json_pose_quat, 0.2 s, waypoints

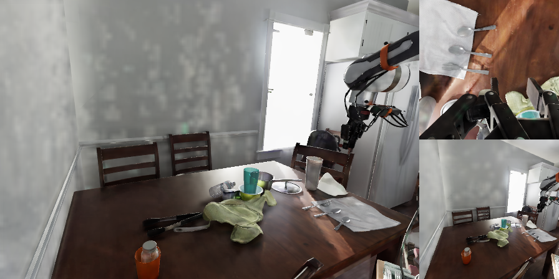R 437 242 381, 3 9 -100, -92 39 0, 39. Camera -576 183 574, 78 59 -21, 61 -79 3
{"arm": {"position": [0.437, 0.242, 0.381], "rotation": [0.039, -0.550, 0.834, 0.028], "gripper": 0.039}}

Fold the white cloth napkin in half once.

{"arm": {"position": [0.476, 0.234, 0.373], "rotation": [0.035, -0.540, 0.841, 0.022], "gripper": 0.040}}
